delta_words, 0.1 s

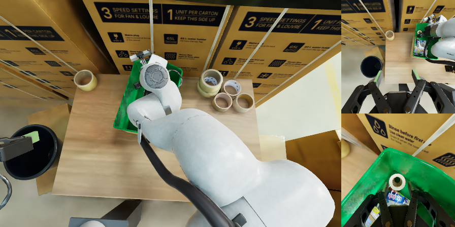R -107 717 395, -20 87 44, 89 -2 45, 60. L -363 395 73, 1 87 49, 100 0 -1, 86. Camera 796, 0 95 31, 100 0 0

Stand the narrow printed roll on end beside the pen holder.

R left 6 down 7 away 7 tipleft 1 open 1
